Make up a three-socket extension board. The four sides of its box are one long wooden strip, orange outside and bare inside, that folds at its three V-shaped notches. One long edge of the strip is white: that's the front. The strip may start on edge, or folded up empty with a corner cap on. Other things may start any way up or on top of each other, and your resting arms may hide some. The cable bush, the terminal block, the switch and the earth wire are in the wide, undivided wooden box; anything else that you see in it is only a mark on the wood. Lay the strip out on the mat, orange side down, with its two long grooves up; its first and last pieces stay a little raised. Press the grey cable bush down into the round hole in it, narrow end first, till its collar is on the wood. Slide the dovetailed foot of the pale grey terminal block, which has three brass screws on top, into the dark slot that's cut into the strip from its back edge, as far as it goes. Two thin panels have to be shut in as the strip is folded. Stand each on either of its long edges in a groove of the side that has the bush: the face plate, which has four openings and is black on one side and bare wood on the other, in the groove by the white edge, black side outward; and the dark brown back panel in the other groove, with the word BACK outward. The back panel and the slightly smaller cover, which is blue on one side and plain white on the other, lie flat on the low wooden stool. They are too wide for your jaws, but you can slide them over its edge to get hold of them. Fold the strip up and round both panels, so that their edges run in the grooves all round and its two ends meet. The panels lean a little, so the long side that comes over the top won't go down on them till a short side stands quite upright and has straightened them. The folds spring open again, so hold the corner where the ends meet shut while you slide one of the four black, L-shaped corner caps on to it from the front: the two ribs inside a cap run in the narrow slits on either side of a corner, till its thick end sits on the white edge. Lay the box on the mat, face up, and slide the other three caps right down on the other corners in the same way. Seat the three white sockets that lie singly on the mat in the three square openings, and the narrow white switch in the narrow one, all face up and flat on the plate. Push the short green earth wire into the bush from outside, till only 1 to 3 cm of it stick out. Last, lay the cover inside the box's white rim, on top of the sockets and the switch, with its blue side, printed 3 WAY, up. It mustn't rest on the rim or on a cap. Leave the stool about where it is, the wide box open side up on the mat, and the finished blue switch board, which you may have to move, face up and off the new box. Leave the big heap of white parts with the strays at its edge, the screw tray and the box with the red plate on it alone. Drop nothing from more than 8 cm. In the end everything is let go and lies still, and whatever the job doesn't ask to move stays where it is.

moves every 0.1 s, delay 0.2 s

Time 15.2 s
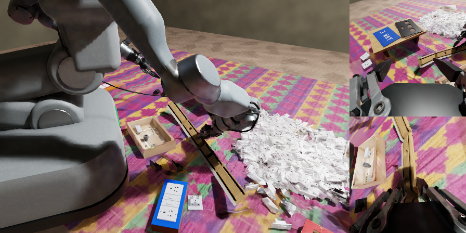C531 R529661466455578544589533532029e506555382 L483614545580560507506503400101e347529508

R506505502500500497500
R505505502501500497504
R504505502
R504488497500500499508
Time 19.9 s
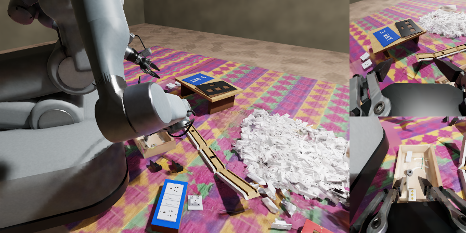C531 R472651461463572558584500554042e479554341 L483614545580560507506503400101e347529508

R495507503
R496505502501499500500
R497503500
R498502499e494502500
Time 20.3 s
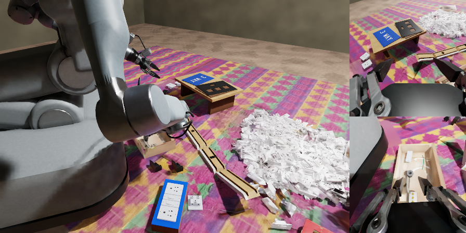C531 R471653463462572559584500554042e478555343 L483614545580560507506503400101e347529508

Re494502500
R498500499
hold
R498500499
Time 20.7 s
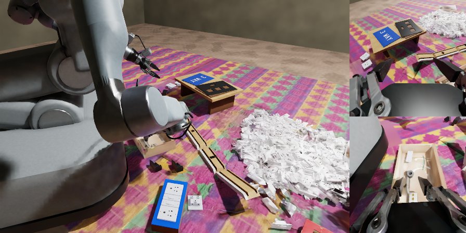C531 R471654463462572559584499554042e477556343 L483614545580560507506503400101e347529508

R498500499
hold
hold
hold
hold
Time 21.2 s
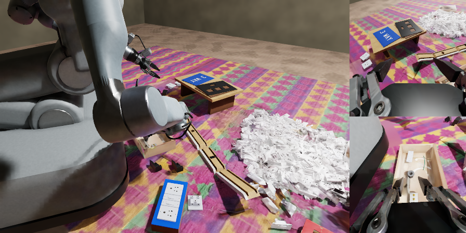C531 R470654463462572559584500555042e477556344 L483614545580560507506503400101e347529508

R499505504499495501500
R497509508499490501500
R502508510500492500500
R501508506500496499500
R498508503
R496506505
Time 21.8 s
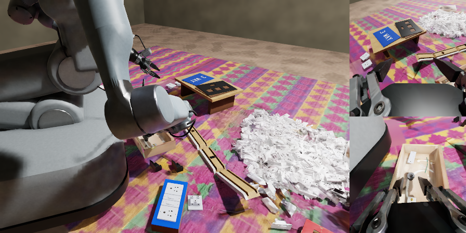C531 R469657466456572554578501563042e480559349 L483614545580560507506503400101e347529508

R498505506
R498505505
R498505505500499500500
R498504504
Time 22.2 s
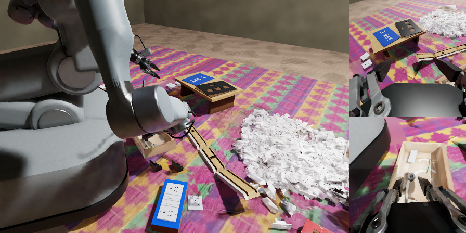C531 R468659467456572553577501563042e480560351 L483614545580560507506503400101e347529508

R500502503500500500460
R501501501500500500460
R501500501500500500471
R501500501501500500480
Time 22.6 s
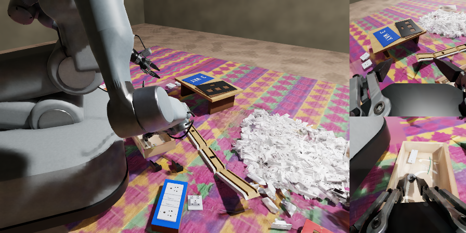C531 R467660468455572553577501564021e480561353 L483614545580560507506503400101e347529508

R501500501501500500480
R501500501500500500480
hold
hold
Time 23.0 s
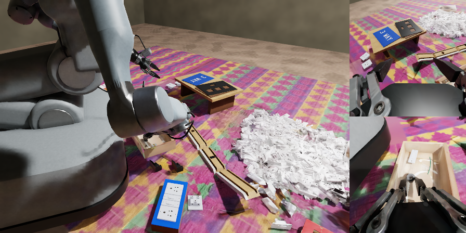C531 R467660468455572553577501564021e480561353 L483614545580560507506503400101e347529508

hold
hold
R501485500
R501470501
R506459504498502498490
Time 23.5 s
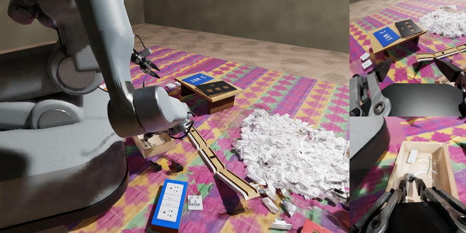C531 R467659468455572553577501564021e480560352 L483614545580560507506503400101e347529508

R511456507497504497490
R515463510497503497490
R518473510497503497490
R526482511496504497490
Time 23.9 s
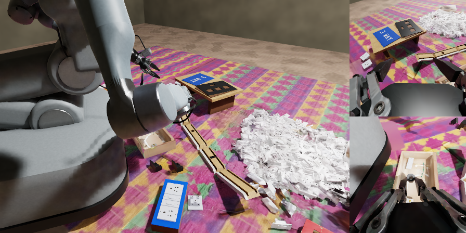C531 R470646469459575551579502561021e482557348 L483614545580560507506503400101e347529508

R531487512495505497490
R525491511497504497490
R525494511497503497490
R529498510495504497490
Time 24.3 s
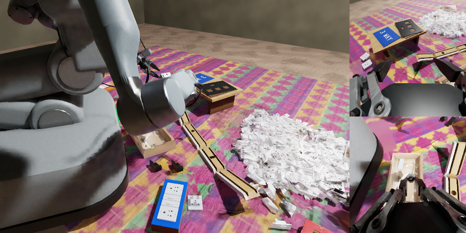C531 R482639473466581548583502555021e487557352 L483614545580560507506503400101e347529508

R536498513495505496490e509505520
R523499508497503498490e503505513
R522499509497503499490
R530501509495504498490
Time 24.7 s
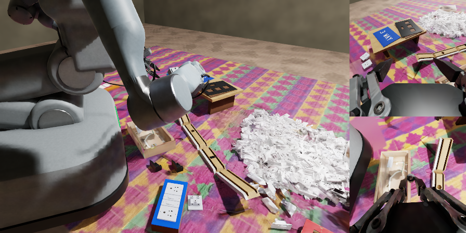C531 R493638478471584545586502551021e491558358 L483614545580560507506503400101e347529508

R537500513495505497490
R536503512495505497490
R535506511495505497490
R529506509495504497490e505503522
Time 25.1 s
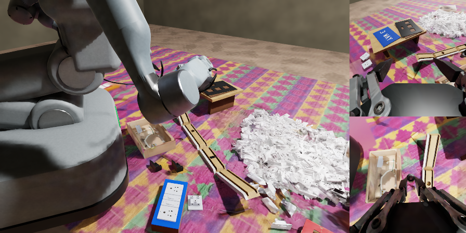C531 R505638482477588541589503545021e495559366 L483614545580560507506503400101e347529508

R526510507495504497490e501504522
R524514509495505498490
R520520505495505498490
R513521503496503498490
